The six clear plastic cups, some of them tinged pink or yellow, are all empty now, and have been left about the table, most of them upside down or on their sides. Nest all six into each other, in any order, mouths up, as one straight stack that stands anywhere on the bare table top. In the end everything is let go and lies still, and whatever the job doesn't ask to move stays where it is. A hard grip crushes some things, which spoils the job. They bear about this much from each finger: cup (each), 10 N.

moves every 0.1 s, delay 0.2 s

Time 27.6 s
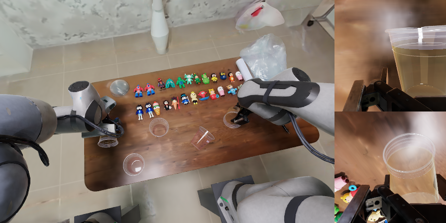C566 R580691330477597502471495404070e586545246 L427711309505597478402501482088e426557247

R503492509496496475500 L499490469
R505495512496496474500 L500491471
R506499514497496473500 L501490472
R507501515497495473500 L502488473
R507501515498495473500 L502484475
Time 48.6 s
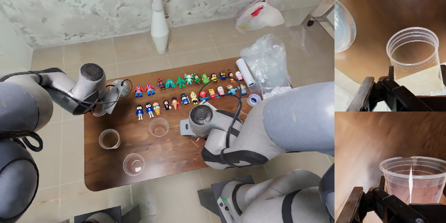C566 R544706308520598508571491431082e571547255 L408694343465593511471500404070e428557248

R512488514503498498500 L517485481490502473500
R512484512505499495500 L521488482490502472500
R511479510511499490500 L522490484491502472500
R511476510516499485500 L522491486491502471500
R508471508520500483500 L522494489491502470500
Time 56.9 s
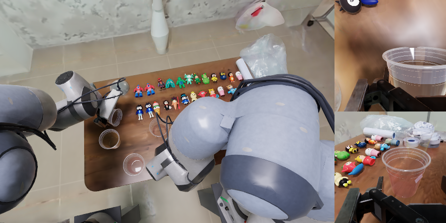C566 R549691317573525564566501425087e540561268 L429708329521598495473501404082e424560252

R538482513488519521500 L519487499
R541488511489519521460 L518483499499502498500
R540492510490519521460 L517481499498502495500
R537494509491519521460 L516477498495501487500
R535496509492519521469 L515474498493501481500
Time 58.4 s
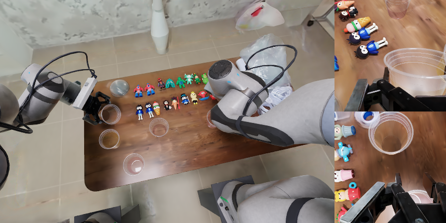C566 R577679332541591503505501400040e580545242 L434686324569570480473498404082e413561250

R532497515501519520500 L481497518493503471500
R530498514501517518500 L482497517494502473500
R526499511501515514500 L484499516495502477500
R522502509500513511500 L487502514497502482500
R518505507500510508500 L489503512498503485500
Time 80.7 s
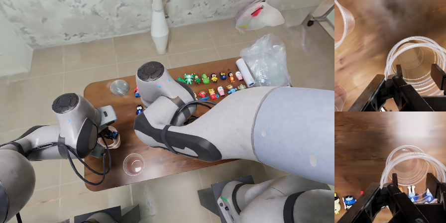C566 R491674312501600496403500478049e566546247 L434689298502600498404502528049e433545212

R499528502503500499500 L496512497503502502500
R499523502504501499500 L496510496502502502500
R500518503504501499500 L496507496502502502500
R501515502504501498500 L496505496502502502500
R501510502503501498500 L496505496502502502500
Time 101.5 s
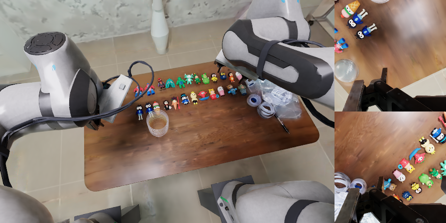C566 R561643351499600499416500554087e580545237 L445643308499600501471501404088e458551190

L503501500
L503501501
L502501502
L502501502
L502501502
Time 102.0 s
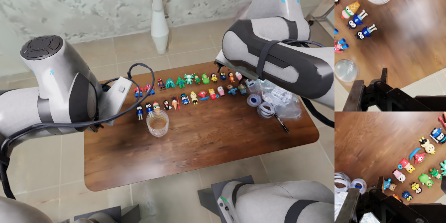C566 R561643351499600499416500554087e580545237 L446642307499600503471502404088e459552188

L502501502
L502501502
L501501502
L501501502
L501501503
L501500503
L501499503
L501498503
L501498503
L500498502
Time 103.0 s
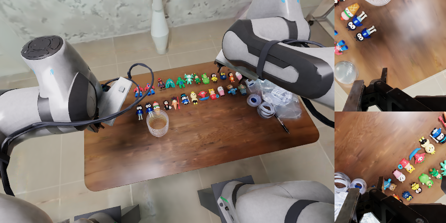C566 R561643351499600499416500554087e580545237 L446643307500600502471502404088e459551189

hold
hold
hold
hold
hold
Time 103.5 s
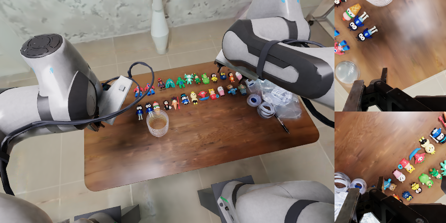C566 R561643351499600499416500554087e580545237 L446642307501600502471502404088e458551189

done
